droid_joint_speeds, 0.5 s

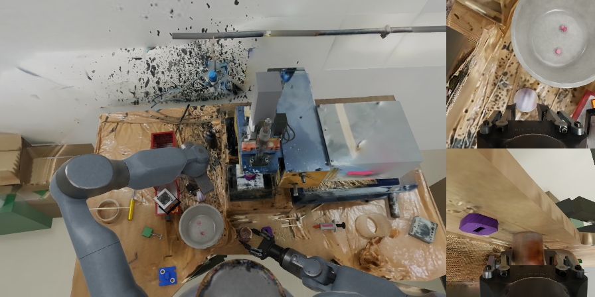R joints -71 19 -20 123 -147 -5 -5, 287 -77 29, 54 70 -47, -79 62 0, 52. L joints 132 68 -76 -93 -16 -1 53, 459 90 49, 0 1 -100, -48 88 0, 34. Camera 48 24 1187, 47 -3 -88, -5 -100 1

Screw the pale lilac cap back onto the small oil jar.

[0.00, 0.00, 0.00, 0.00, 0.00, 0.00, 0.00, 0.90, 0.10, 0.03, 0.02, 0.07, 0.03, 0.00, -0.05, 0.38]
